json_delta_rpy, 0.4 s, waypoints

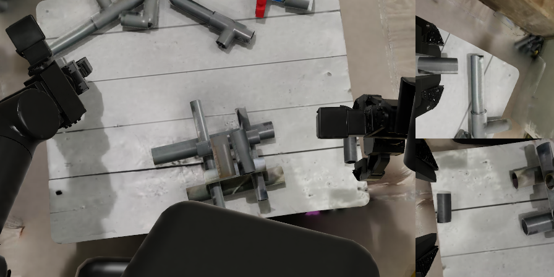R 341 -238 63, 0 14 -99, 100 1 0, 72. L 463 302 57, 38 14 -91, 51 -85 8, 25. Camera 119 29 1308, 18 0 -98, 2 -100 0

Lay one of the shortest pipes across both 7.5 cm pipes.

{"right": {"rotation": {"roll": 0.0, "pitch": 0.1, "yaw": -0.1}, "grip": 0.89}, "left": {"position": {"x": -31.3, "y": -70.7, "z": 69.6}, "rotation": {"roll": -0.2, "pitch": -0.2, "yaw": -25.0}, "grip": 0.18}}
